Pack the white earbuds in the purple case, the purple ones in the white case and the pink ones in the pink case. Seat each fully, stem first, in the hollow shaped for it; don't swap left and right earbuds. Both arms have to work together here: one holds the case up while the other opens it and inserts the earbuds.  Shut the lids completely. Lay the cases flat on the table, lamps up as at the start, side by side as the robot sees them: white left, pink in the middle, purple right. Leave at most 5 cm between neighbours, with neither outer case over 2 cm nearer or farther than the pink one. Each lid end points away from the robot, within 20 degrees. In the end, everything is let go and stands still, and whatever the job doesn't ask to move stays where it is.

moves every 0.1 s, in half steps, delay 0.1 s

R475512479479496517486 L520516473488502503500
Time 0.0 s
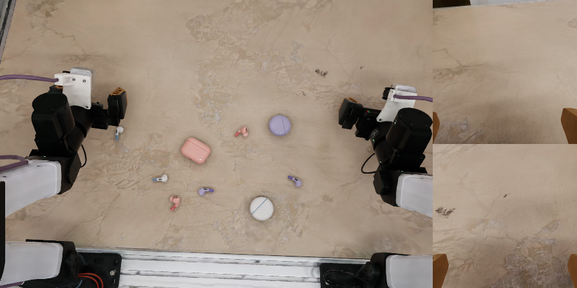C572 R589691337508549587599508486093 L436687345512546588599500487093

R452524459458492535486 L541530446474504506500
R433504458449492545476 L581524417470512508489
R420478467451492551483 L604510402470516508489
R410468463445494553472 L616504395472520508489
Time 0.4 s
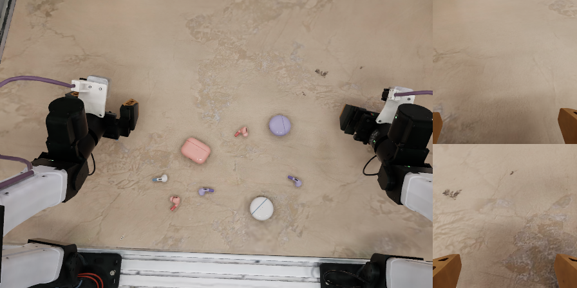C572 R586693333502561580598516485072 L443689339516553584598501481088

R405470451437496556480 L614510391469518510494
R400468442427502556467 L612512393469518510500
R396462434419504557477 L616500401471518510500
R388456428411508557467 L620478421480518505500
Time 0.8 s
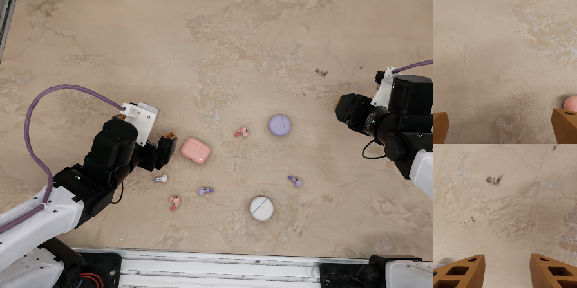C572 R571684331481576562591538481027 L470689319531565570591501459077

R383458425399512558479 L622464433488518499500
R379458419389516557494 L586494459490508501500
R377450415383520555500 L553528475490502505500
R379442415381524547500 L514544493492494508500
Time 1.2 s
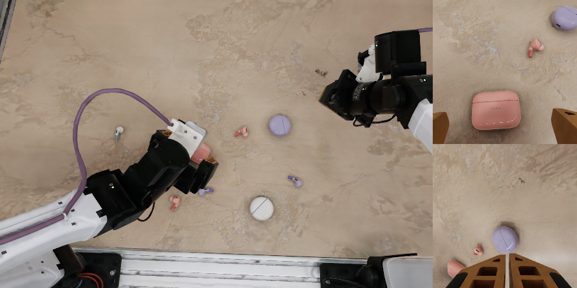C572 R554674329461586531578549461000 L491686307541569560583498445077

R381438413378526541500 L502536506496492506500
R387440422383526529500 L503512510502494500500
R396442428387524521500 L507498510504496496500
R414452441407520511500 L507492510506496496500
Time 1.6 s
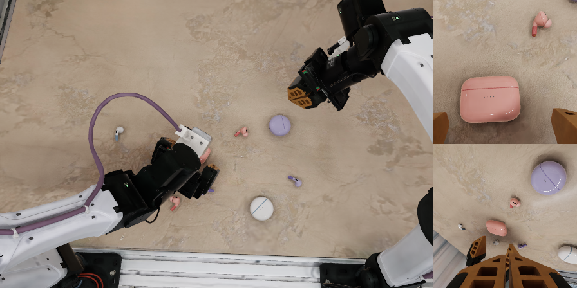C572 R535665326445583496564539434000 L490693306536574556584500446077

R431460448422516507500 L505492510504496496500
R461472448442512503500 L505492510504496496500
R481480455456508503500 L505492510504496496500
R494486458466506500500 L504494508504496496500
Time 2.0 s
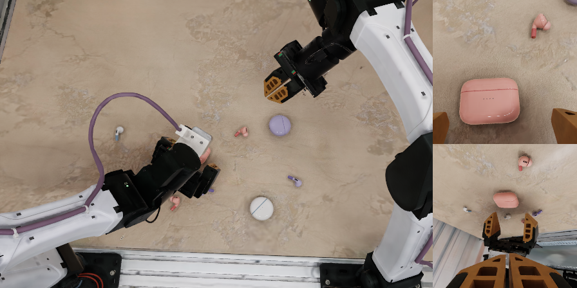C572 R525661325441578479559524423000 L491693306536574557584500446077

R496488466474504502500 L502496506
R496490470478502501500 L502498504
R496492472478502501500
R497494476482502499500
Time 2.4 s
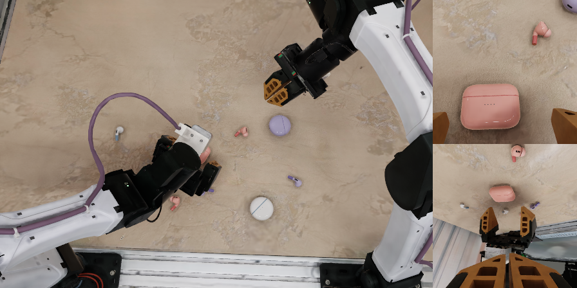C572 R525659322440576475558519420000 L491692307537572559585499448077

R499496480486502499500
R499496482488500499500
R501496484492500498500
R501498486492498498500
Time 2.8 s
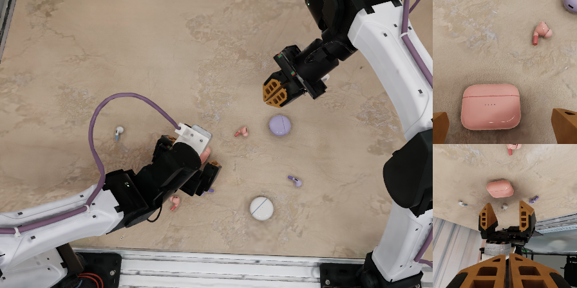C572 R524659322439574472557516419000 L491692308537572559585499448077

R503498486492500496500
R505500486492500496500
R505500486492500496500
R505500486492500496500
R505500486492500496500
R505500486492500496500
R505498486492500496500
R505498486492500496500
R505498486492500496500
R505498486492500496500
R505498486494500498500
R507498486494500498500
R507498486492500498500
R505498486492500496500
R505498486492500496500 L499508520504500498495
R507498486492500498500 L500518540506498496495
R507498486492500498500 L498536534504500498500
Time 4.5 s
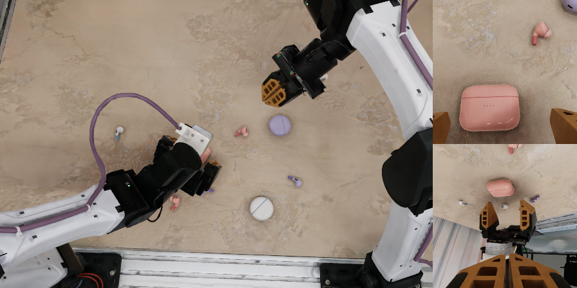C572 R524659322439574472557516419000 L491693308537572559585499448074

R505498484492500498500 L495546518502502500500
R505498486492500496500 L498540500500506500500
R505498486492500496500 L498532496500506500500
R505498486492500498500 L502514500500506498500
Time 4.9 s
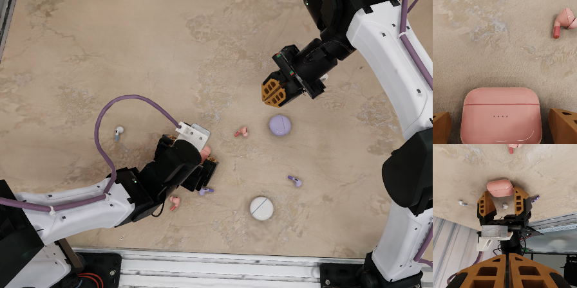C572 R524659322439574472557516419000 L490700311534573560587501450073

R505498486494500498500 L504506500500506498500
R505498486492500496500 L502504498
R505498486492500496500 L500506498
R505498486492500496500 L498506496498506500494
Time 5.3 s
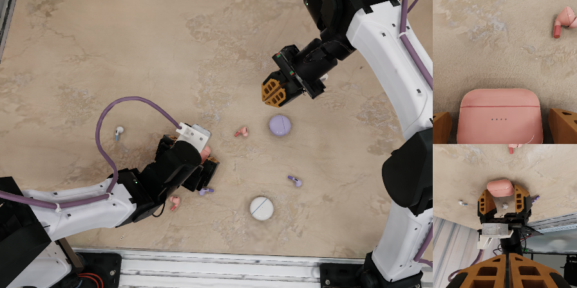C572 R524659322439574472557516419000 L490701312535572561587501450073

R505498486492500498500 L498506496498504500494
R505498486492500496500 L498506496498504500488
R505498486492500496500 L498504498498502500488
R505498486492500496500 L498502498500502500488
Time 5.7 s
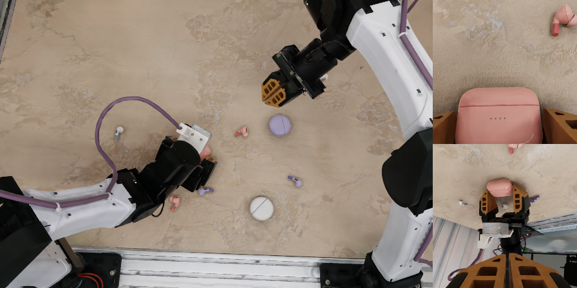C572 R524659322439574472557516419000 L490701311536572560586500448062

R505498486492500498500 L498502498500500500488
R505498486492500496500 L496504496498500502494
R505498484492500496500 L494506496496500504494
R505498484492500496500 L492502494496500504494
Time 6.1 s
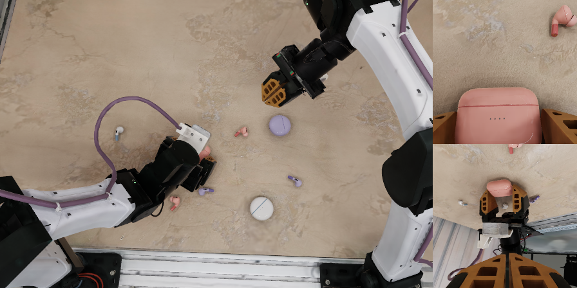C572 R524659322439574472557516419000 L490701311536571560585500448060

R505498486492500498500 L492498492496500506504
R505498486492500498500 L490490493494500506500
R505498486492500496500 L487480491494500506500
R505498484492500496500 L490464493494500506500
R505498484492500496500 L496446496
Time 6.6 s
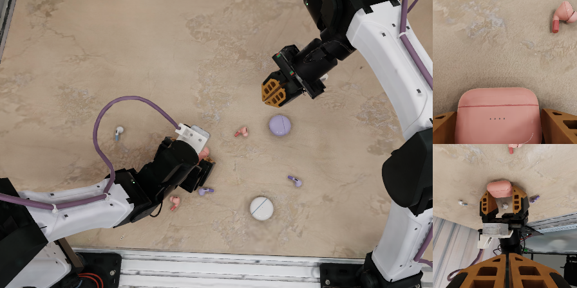C572 R524659322439574472557516419000 L489701311535573558585501448060

R505498484492500496500 L508430506502498498500
R505498486492500498500 L515422511506498494500
R505498486492500498500 L511440509504498494500
R505498486492500496500 L506458506
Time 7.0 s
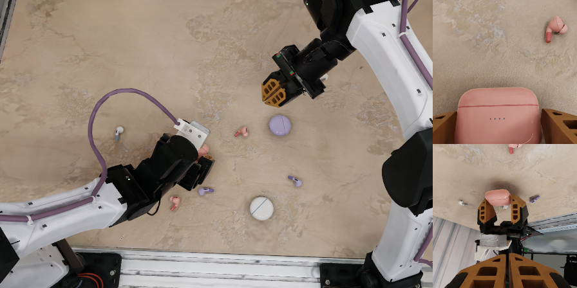C572 R524659322439574472557516419000 L490694311535573558585501448060

R505498484492500496500 L504470504
R505498486492500498500 L504470504
R505498486492500498500 L508468508
R505498484492500496500 L508466508504498496500
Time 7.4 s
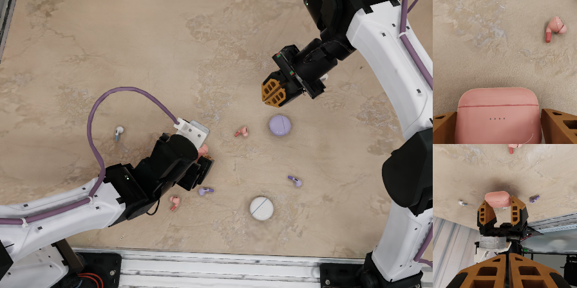C572 R524659322439574472557516419000 L489694310535574558585501448060

R505498484492500496500 L508468508504498496500
R505498484492500498500 L506480504
R505498486492500498500 L502494500
R505498486492500496500
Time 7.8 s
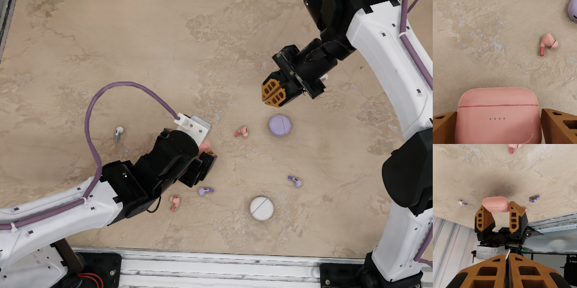C572 R524659322439574472557516419000 L491690311536572559585500448060

R505498484492500496500
R505498484492500498500
R505498486492500498500
R505498486492500498500
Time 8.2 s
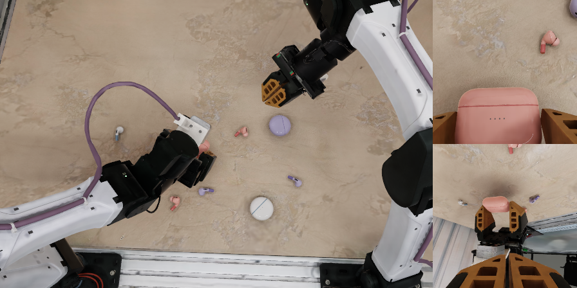C572 R524659321439574472557516419000 L490690311536573558585500448060

R503496486494498498500
R503496486494498498500
R503496486494500498500
R505496486494500498500
R505496486494500498500
R503496486494500498500
R503496486494500498500
R503496486494500498500
R503494488494500498500
R503494488
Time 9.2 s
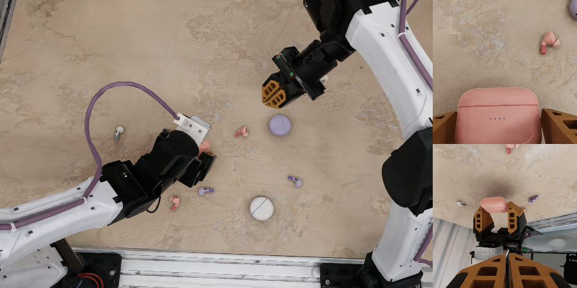C572 R524660321439574471557515419000 L490690311535573559586500448060

R503494488
R503494488 L541468514523518485500
R503494490 L584436527544536467500
R502494494496500498500 L606424528558548461500
R500496500498502500500 L611432518562554462500
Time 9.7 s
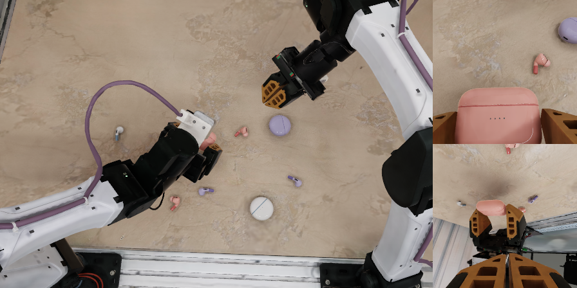C572 R524660321439574471557515419000 L496684315544563564583500444060

R487508489 L604446504562554470500
R477522477496502498500 L602448498564554470500
R464536472 L588462497557548477500
R453544483502502500500 L574474496547540481500
